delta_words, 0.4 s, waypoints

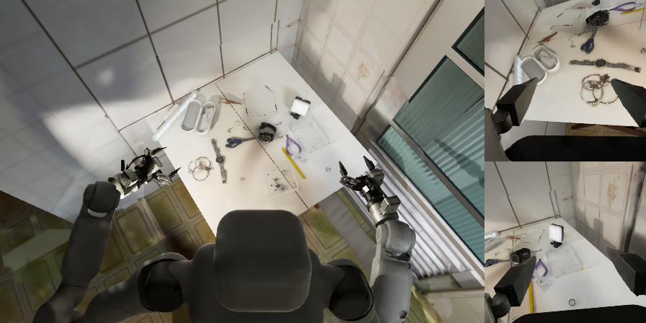R 371 1038 452, -23 25 94, 97 2 23, 88. L -260 1079 479, 56 50 66, 59 31 -74, 88. Camera 1252, -1 92 40, 100 1 0

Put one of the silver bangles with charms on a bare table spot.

L right 15 down 18 away 11 tipnear 1 cw 20 tipleft 16
